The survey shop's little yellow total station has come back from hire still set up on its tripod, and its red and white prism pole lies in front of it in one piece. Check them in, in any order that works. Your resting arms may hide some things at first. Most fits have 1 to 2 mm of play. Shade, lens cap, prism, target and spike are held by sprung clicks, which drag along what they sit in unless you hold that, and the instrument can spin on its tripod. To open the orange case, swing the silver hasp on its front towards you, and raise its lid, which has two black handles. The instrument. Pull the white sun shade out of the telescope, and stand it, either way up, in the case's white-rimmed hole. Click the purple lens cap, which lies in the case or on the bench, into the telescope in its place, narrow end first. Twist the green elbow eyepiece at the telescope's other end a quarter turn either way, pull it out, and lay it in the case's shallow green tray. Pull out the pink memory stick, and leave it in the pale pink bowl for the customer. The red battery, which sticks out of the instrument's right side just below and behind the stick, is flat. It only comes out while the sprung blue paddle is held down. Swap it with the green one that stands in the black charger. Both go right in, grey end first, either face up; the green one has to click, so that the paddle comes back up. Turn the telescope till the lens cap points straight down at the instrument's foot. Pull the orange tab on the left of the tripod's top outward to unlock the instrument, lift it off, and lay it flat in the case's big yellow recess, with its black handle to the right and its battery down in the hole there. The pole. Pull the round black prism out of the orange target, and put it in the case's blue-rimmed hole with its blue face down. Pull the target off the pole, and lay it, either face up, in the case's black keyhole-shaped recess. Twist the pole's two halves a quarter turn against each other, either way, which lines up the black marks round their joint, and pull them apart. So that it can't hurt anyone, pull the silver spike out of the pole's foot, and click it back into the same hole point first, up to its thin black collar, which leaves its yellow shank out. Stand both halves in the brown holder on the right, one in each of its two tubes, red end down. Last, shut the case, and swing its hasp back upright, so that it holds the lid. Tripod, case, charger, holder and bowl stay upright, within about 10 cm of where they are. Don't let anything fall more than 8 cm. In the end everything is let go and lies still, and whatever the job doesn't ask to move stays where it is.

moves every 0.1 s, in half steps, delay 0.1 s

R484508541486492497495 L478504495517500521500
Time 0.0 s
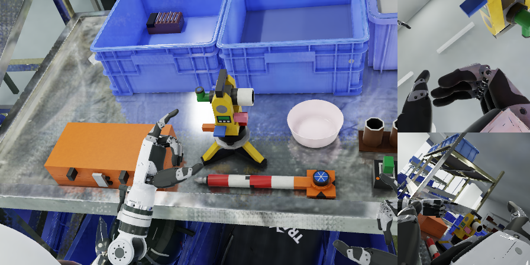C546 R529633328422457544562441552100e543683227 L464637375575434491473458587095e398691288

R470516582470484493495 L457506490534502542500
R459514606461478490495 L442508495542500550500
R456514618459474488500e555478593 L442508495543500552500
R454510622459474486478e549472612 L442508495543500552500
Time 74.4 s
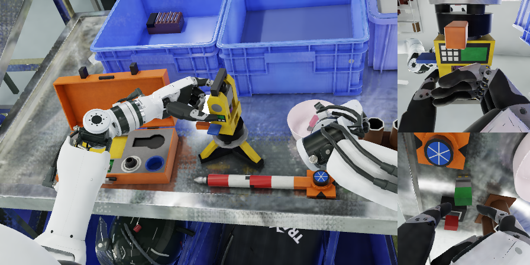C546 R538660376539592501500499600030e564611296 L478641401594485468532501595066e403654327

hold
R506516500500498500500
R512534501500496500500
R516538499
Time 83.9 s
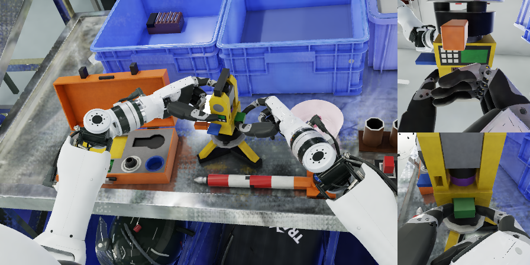C546 R490652398413534535537499593023e551658296 L478641401593485468533501594066e403654327

L496502504
R498500500500500500520 L496502504
R498500500500500500520 L496502504
R500500500500500500516 L496502504
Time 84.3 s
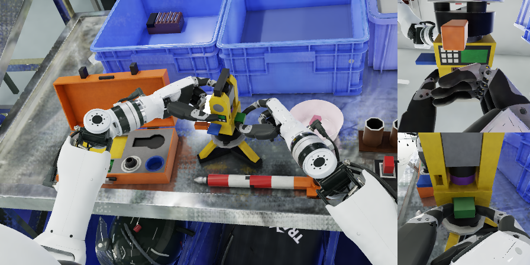C546 R490652398412531536538499593023e551660295 L478641401593485468533501594066e403654327

R494498498500498502505 L496502502
R494500498 L496502502
R494500498 L496502504
R494500498 L496502504
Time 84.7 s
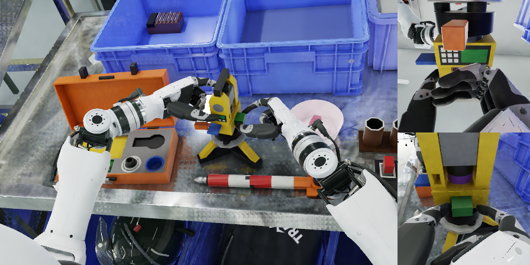C546 R490652399412531537539499592030e551660295 L478641401594485468533501595066e403654327

R510496492 L498502502
R525492487
R535490488 L496492502498498494490
R535492488 L494482502495500488490
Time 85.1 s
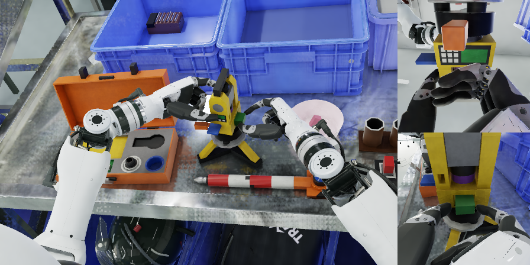C546 R492651397412530536538499593030e552660294 L478641401594484468532501595066e402654327

R522496493 L496472500498500490490e490492504
R510500498 L500462500502500494490e488484507
L500454498
L500450500
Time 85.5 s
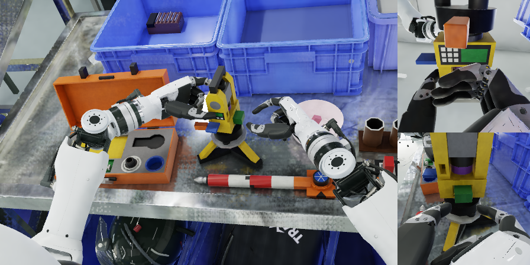C546 R496650396412530537538499592030e555659292 L477640401593480469532504595066e401654328

L500462500
L500472498
L464470502509500518490
L428462505514498539490
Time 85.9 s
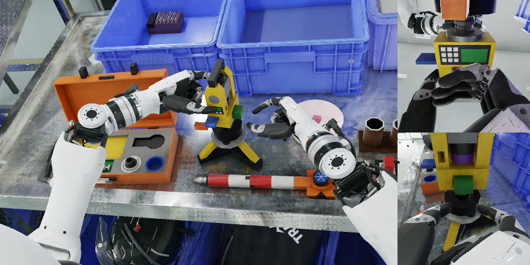C546 R496650396412530537538499592030e555659292 L476636401593483469532504595066e400651329

L399460513519492551490
L394472509519494557490
L392486511519494559490
L392490511521494557490
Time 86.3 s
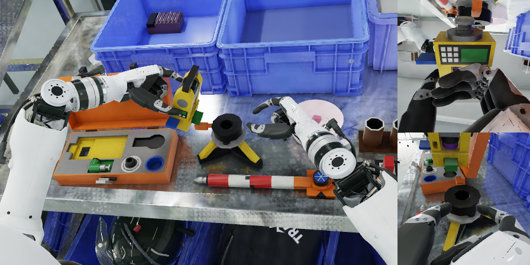C546 R496650396412530537538499592030e555659292 L460635402594516471528507596066e389641331

L394494509521494557490
L394498509519494559490
L396498509519494559490
L396498509519494559490
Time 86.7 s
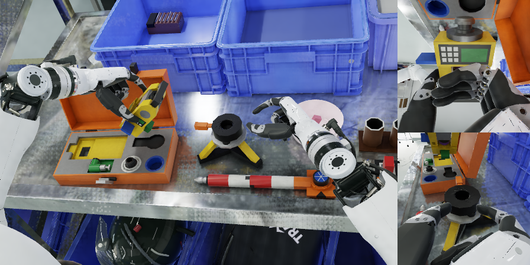C546 R496650396412530536538499592030e555659292 L436638405576562481520506598066e377628331

L396502509517496559490
L396506509517496559490
L400526509517494557490
L404544509517496557490
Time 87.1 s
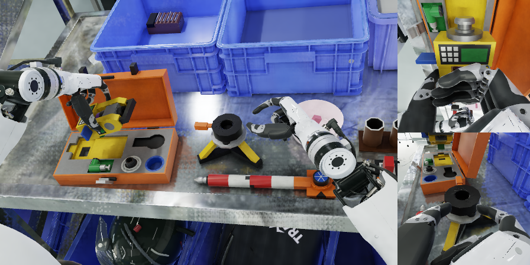C546 R496650396412530536538499592031e555659292 L417641406548587490514504599066e371622329

L440560505510498536490
L474566501505500514490
L496538500
L502510500
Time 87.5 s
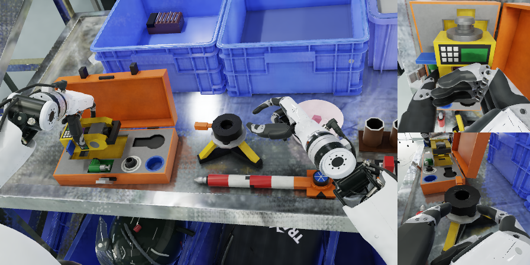C546 R496650396412530536538499592031e555659292 L403655407523597497510501599066e366626326

L506490502
L506488502
L504488502
L504490502
L504490502
L504492502
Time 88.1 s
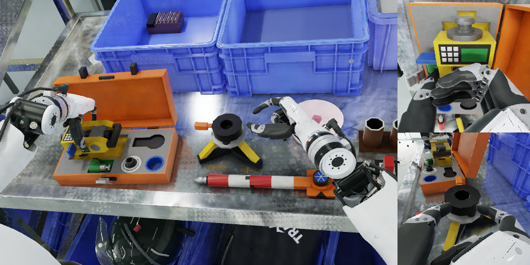C546 R496650396412530536538499592031e555659292 L403656407522597497511500599066e365627326

L502494500
hold
hold
hold
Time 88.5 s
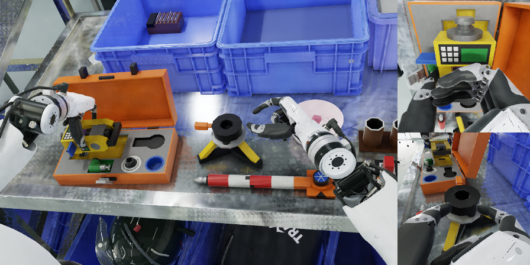C546 R496650396412530536538499592031e555659292 L403655407523597498511500599066e365627326

hold
L500506502502500504490
L502512502504500506490
L502522500
L502530498
L500528500
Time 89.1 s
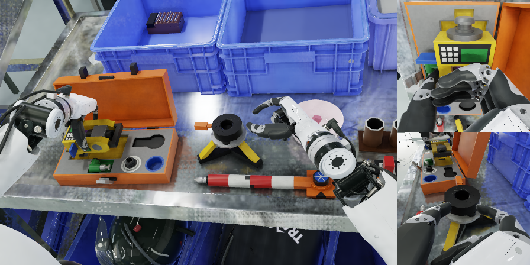C546 R496650396412530536538499593031e555659292 L404657407521598500511497599066e365628326

L498524500
L498520500
L500520498
L500514498
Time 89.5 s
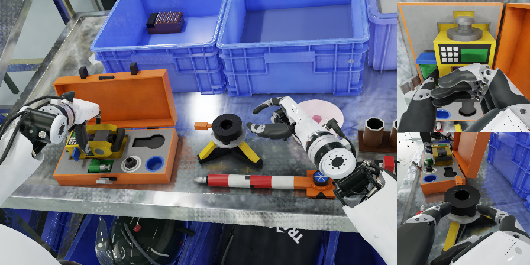C546 R496650396412530536538499593031e555659292 L404660408521598500511498599066e365630326

L498512498
L498512498
L500512496
L498512496
L498512496
L498510498
L498510498
L498508496
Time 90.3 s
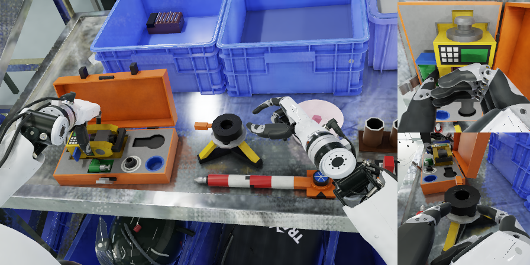C546 R496650396412530536538499593031e555659292 L404660408521598501511497599066e365630326

L500506498
L500506498
L502496502
L502494502
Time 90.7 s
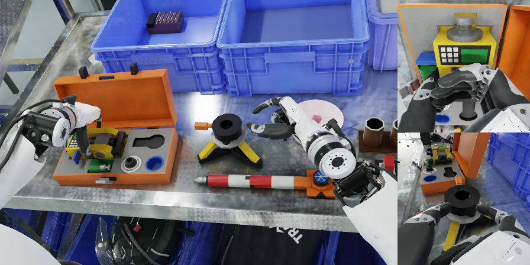C546 R496650396412530536538499593031e555659292 L403662407520598499511498599066e365631325

L502494502
L502494502
L502496500
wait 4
R519510483497492474500 L500508500
R538518464494484450500 L498516500
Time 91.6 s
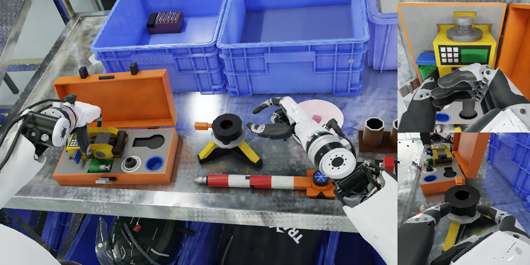C546 R496650396412530536538499593031e555659292 L404662407520598500511498599066e365631325

R564502463495486440500 L498514500
R566498465497486440500 L498508500
R562496465497484440506 L498504500500500500521
R560494465497484440506 L498504500500500500521
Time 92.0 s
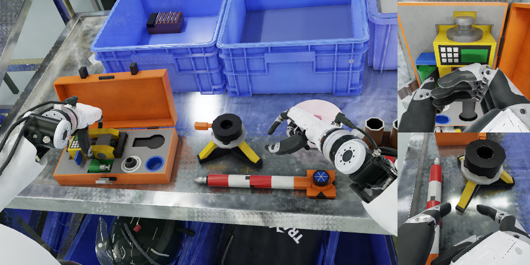C546 R504658386430568519521494598031e565643290 L404663407520598500511498599066e365632325

R558490465497484442507 L498504500500500500516
R554490465497484442505 L498504498500500502505
R552492465497482442506 L502468492
R548492466497482444506 L507430484
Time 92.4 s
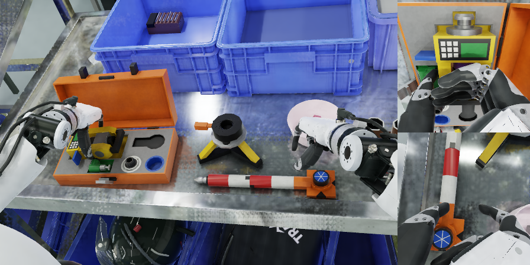C546 R514662378458591508508495600035e569631288 L404663408520598501511497599076e365632325

R548496466497482444505 L505418478502500500460
R544496466497482446500 L499432472502500498460
R523490483500490468500 L495466482500500498477
R504484500504496492500 L498486496
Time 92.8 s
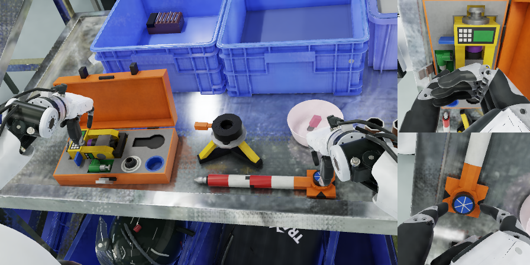C546 R524665370498600500493500600038e570621287 L404651403520598500511498599039e364626325

R500492504
hold
R500496502
hold
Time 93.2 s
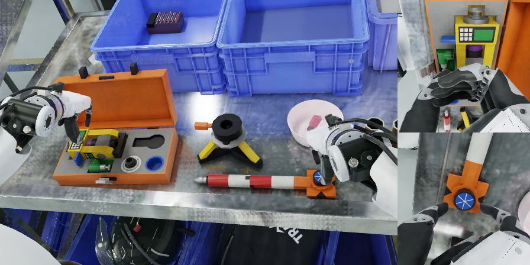C546 R525663369501600501491499600038e570620287 L404649402520598500511498599038e363625325

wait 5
L529490477498500496500
L558482453496500490500
L591482444495502486500
L605490443495502484500
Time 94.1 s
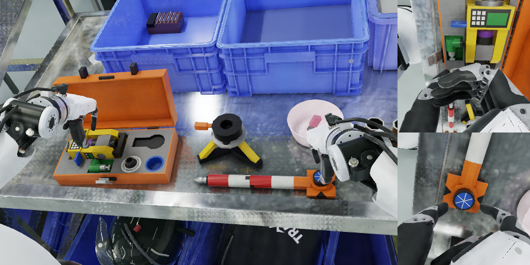C546 R525663369501600501491499600038e570620287 L411648396525597497510500600038e365624326

L618502450495504482500
L620514458493504482500e551490522
L622522462493504482500e559494523
L622520464495504484500
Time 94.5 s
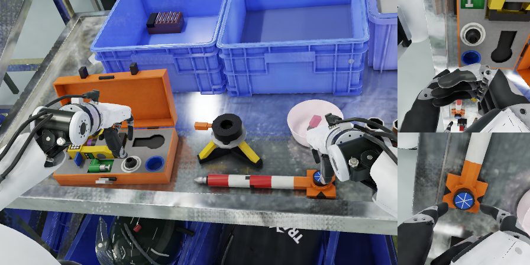C546 R525663369501600501491499600038e570620287 L431648387537593493510503599038e372623329

L624522464493504484500
L624526462491504482500
L622528464493502482500
L624530462491502480500
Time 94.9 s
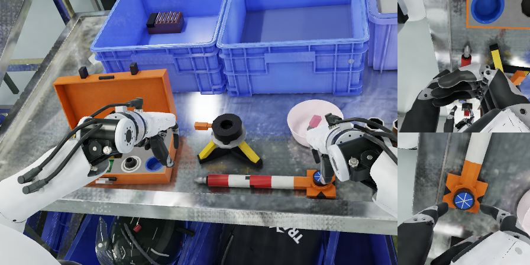C546 R525663369501600501491499600038e570620287 L457652380549587489512506599038e389627333

L626534460489502481500
L624536464489502481500
L623546476489502481500
L620554490491502482500
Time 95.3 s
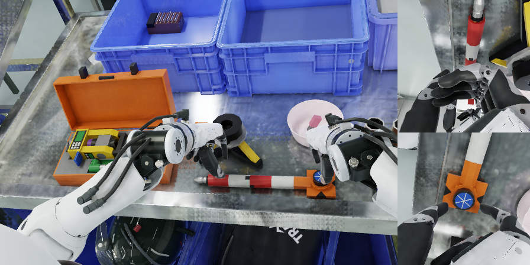C546 R525663369501600501491499600038e570620287 L481658374559579484514509599038e409640332

L596552495493502486500
L576546498493502488500
L540528500496500494500
L516512495
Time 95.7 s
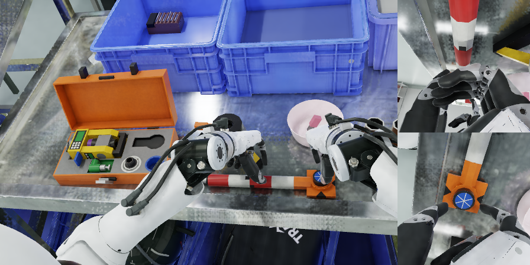C546 R525663369501600501491499600038e570620287 L498667375566573481515511598038e422647327

L504502498
hold
hold
hold
hold
